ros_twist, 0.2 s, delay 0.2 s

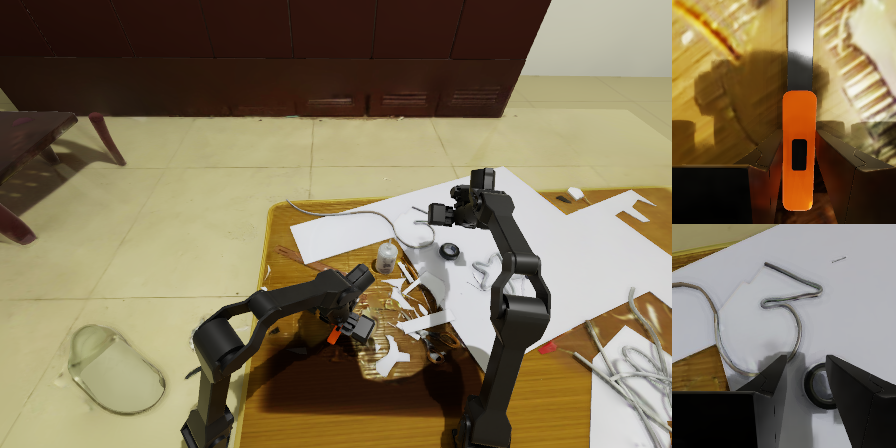R 544 -332 158, 59 4 -81, -3 -100 -7, 26. L 271 5 19, 13 -7 -99, -50 -87 -1, 18. Camera -93 16 817, 68 0 -73, 1 -100 1

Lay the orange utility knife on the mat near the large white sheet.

right_twist: {linear: {x: 0.000, y: 0.000, z: 0.000}, angular: {x: 0.00, y: 0.00, z: 0.00}}
right_gripper: {position: 0.026}
left_twist: {linear: {x: 0.000, y: 0.000, z: 0.000}, angular: {x: 0.00, y: 0.00, z: 0.00}}
left_gripper: {position: 0.044}
